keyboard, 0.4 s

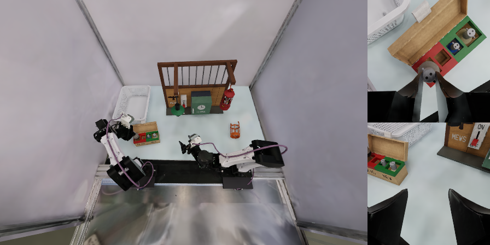R -9 769 330, -55 2 84, 84 2 55, 62. L -350 803 396, 39 67 63, 85 1 -53, 19. Camera 961, -2 86 50, 100 2 0

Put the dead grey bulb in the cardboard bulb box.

L> d1 f13 s1 x19
